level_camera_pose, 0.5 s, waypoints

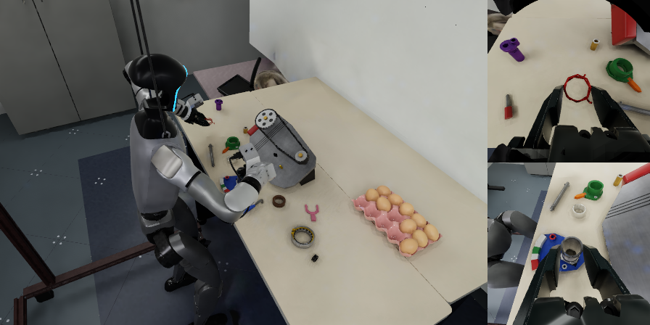R -5 800 834, -42 61 67, 85 2 52, 30. L -157 805 1136, 74 62 27, 37 -3 -93, 42. Camera 863, 0 67 74, 100 0 0
R499700459458561567585502552030 L461701534574562527537497407042

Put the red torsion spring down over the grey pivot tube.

R500700459441561552567501574000 L461701534575561526535497407000
